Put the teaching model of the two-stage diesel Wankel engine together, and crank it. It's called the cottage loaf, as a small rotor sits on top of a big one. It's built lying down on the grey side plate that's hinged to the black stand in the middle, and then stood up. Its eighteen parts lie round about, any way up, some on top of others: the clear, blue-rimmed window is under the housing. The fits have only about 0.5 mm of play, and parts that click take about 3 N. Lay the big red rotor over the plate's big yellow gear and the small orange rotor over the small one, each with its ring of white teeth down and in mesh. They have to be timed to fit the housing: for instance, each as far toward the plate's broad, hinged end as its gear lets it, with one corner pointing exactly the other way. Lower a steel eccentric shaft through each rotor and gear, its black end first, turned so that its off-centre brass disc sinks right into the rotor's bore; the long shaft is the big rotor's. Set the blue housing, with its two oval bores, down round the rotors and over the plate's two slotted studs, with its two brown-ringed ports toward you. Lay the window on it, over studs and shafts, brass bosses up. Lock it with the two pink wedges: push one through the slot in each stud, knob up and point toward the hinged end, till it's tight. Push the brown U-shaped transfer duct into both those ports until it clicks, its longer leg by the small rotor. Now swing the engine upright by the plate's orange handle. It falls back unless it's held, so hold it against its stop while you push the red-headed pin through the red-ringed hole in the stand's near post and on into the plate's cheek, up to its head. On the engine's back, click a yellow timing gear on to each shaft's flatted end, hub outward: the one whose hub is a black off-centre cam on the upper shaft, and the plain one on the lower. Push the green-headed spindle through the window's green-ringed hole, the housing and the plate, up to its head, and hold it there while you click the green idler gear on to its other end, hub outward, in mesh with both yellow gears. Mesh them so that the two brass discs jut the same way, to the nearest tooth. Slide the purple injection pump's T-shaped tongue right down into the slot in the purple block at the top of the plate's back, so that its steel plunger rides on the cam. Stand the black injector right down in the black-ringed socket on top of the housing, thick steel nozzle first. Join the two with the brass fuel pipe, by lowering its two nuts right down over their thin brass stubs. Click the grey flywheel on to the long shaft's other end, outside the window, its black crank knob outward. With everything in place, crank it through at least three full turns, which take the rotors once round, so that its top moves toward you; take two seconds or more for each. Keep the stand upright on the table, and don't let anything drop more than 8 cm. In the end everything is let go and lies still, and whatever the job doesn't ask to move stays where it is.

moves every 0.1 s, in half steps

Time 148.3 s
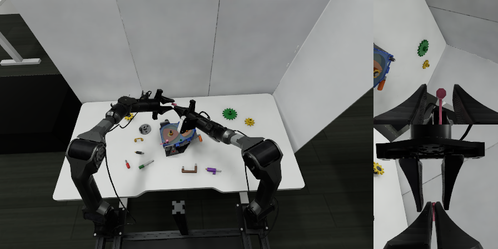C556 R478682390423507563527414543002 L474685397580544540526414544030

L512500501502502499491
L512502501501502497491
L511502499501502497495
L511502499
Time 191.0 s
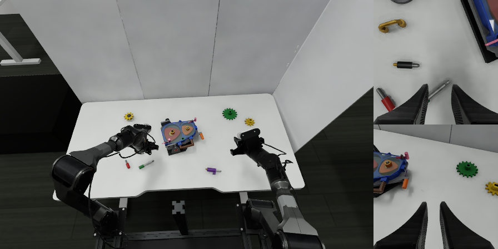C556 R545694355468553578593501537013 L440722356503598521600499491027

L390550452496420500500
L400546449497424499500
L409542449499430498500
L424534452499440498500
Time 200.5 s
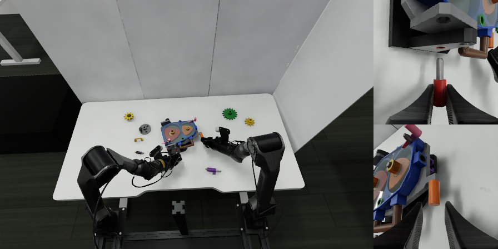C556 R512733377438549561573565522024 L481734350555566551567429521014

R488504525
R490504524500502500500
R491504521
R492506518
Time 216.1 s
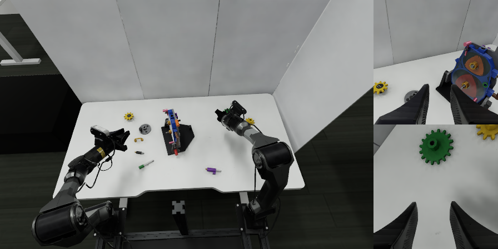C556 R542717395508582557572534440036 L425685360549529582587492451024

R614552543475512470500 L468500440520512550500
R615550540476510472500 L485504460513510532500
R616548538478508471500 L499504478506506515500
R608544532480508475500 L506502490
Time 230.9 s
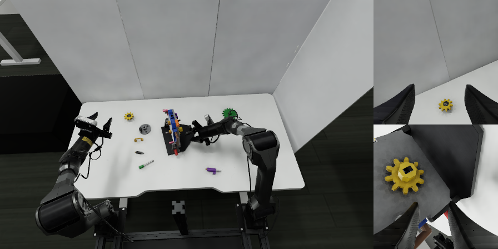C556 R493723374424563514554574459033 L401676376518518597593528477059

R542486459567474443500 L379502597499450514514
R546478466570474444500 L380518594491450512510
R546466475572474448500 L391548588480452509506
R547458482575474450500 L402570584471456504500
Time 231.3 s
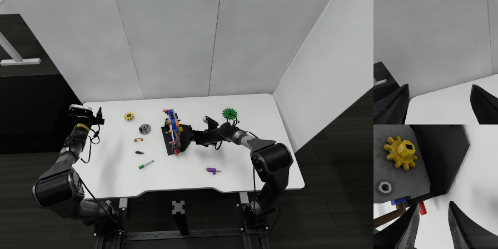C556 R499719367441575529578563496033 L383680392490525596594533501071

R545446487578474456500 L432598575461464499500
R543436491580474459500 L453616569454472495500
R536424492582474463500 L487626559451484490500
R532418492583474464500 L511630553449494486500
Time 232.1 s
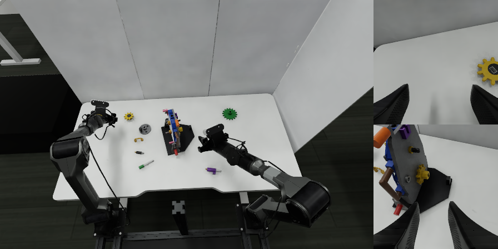C556 R509698360451553569585511551033 L384718408487569572598521497071

R502442487544488490500 L563556528484518479500
R502442483544488492500 L569552531488520477500
R503436480548486492500 L583556535487522475500
R502452487534490495500 L582548531490522478500
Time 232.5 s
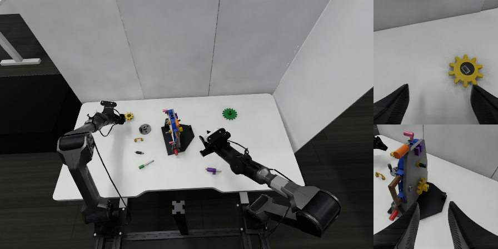C556 R509689357448538576580492559033 L397729413505576565599506485071

R500468496520496499500 L576538527493522479500
R500480500510500501500 L549520519498516488500
R498486501508500502500 L525506512499508494500
R501486502506500503500 L508498507
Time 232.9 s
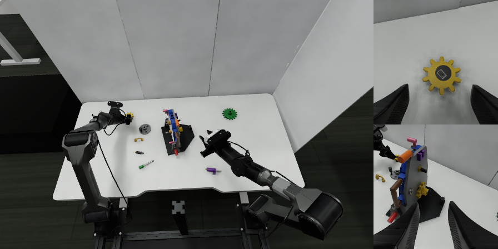C556 R509687357447535577579488560033 L404733415515577562598499479071

R501488502505500502500 L504496507
R499490503 L503498505
R499492503 L503498505
R501494502 L502498504
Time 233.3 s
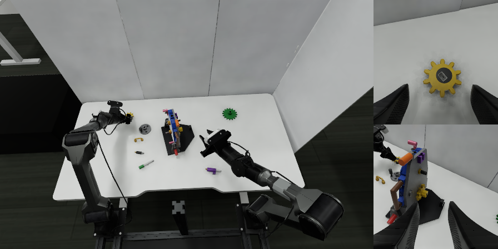C556 R509687357447533578579488560033 L404732415514577563598499479071

R501496502
hold
hold
hold
L506498506505486502500
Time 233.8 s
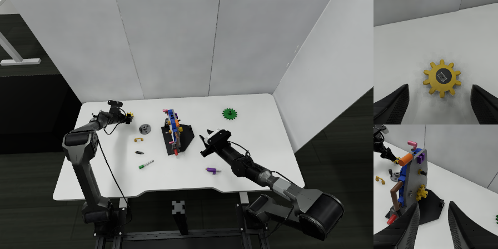C556 R509686357447533578579488560033 L404732416515577563598499478071

L510494510511474503500
L514494509521456505500
L512494505528442505500
L507498496537432505500
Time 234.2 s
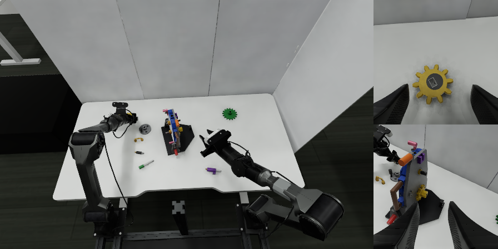C556 R509686357447533578579487560033 L409733417498571571600502501071

L505498493543430504500
L497504486543438504500
L489514479539444504500
L481510481524462503500
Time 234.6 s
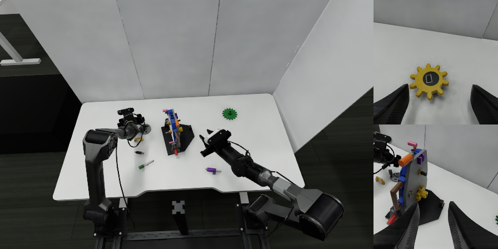C556 R509686357447533578579487560033 L412734416475556579596501529071

L479502486514478504500
L482496492506490503500
L483498493503494505500
L485500492502494504500
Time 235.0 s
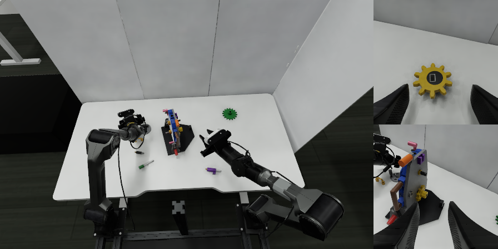C556 R509686357447533578579487560033 L411734415469551580593500537071

L486500491500496504500
L489500492
L493500495
L495498498
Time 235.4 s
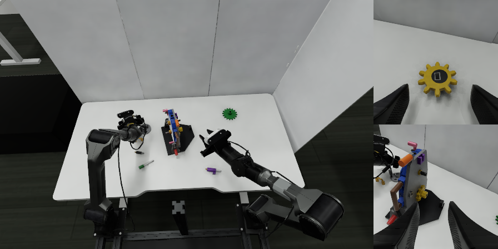C556 R509686357447533578579487560033 L410735414467551580592501538071

L496498500
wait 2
L494506514
L488514525502500499500
L488514529
L489512531503500496500
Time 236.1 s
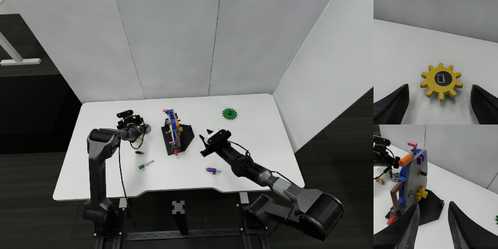C556 R509686357447533578579487560033 L408737416465550579592502539071

L493508529
L496508527
L499510523
L501510522500502496500
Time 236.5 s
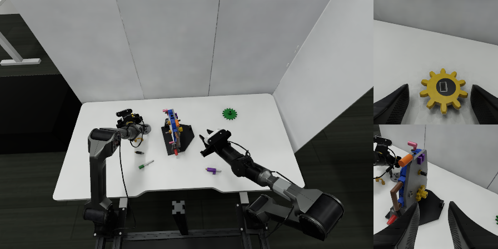C556 R509686357447533578579487560033 L406738419465550579592501540071

L501508520500502496500
L501506520
L501508520
L502506517
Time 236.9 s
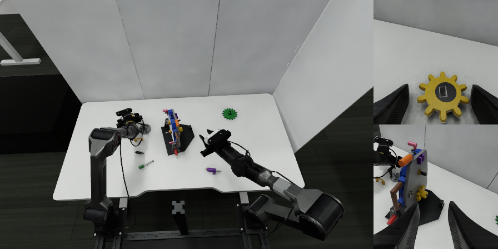C556 R509686357447533578579487560033 L405739421465550579592500540071

L504504512
L505502509500504496493
L505502509500504496493
L505502509
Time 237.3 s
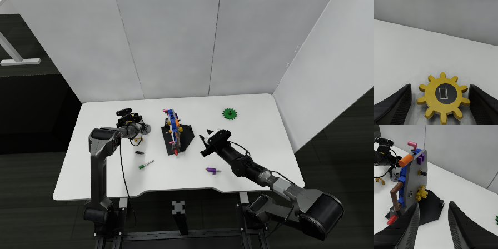C556 R509686357447533578579487560033 L405740422466550580592500540066

L507502508
L506500506
L503500505
L501500502500500500460
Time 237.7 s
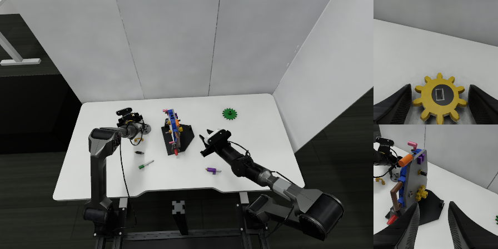C556 R509686357447533578579487560033 L406740423467551580592499538060

L500500500500500500460
L500500500500500500460
L500500500500500500460
L500500500500500500460
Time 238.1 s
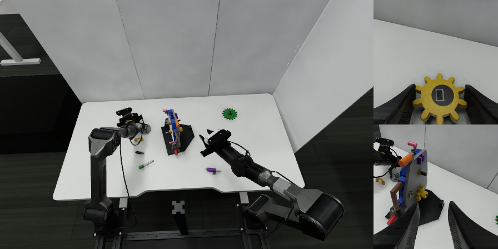C556 R509686357447533578579487560033 L406740423467551580592499538055

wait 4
R499488512513498491500 L505476497501500497490
R497476524527494479500 L509454495502500495490
R495460537543490466500 L529426487505502484490
R494454544554490457500 L546410475507502476490
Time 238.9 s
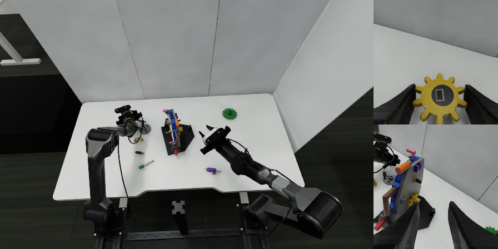C556 R508682359447528580576474560033 L407735423469551580592495539055

R492448548561488449505 L569408460509502461490
R488446550565488444505 L588410453510504451490
R486446546567488443500 L598412445509504445490
R482446542567486443500 L598414445510504442490
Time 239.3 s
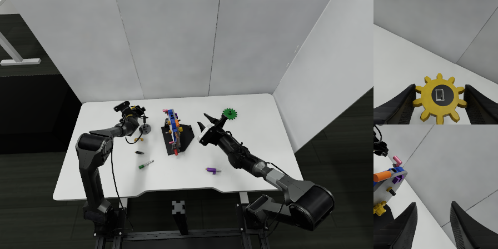C556 R507672368446513583555430546037 L420716416484551585588468536055

R479448536567486443500 L598412445508504439490
R477450533567488443500 L596414446507504437490
R474456528567488443500 L596412446503506435490
R473458526567488443500 L597412448502506433490
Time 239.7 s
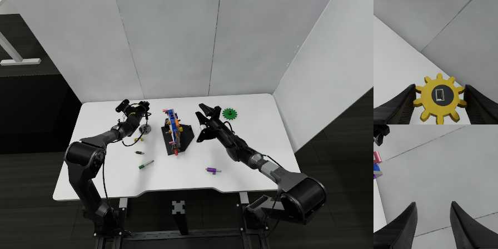C556 R503663374442499581526405517037 L435701409504549587571437532055

R470462521567488443500 L598410450500508432490
R468466517568488445500 L598410450498510433490
R468474513566488446500 L599410451495512432490
R469478510567488448500 L600406453493512429490
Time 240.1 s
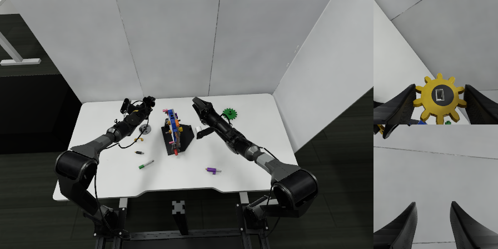C556 R498657377434488574495402480037 L450687402525545586544416531055

R469484505564488450500 L601400455489512429490
R470490503561486453500 L600398453487514430490
R473496501553488460500 L598400450484516432490
R477500499547488465500 L596400446479518432490
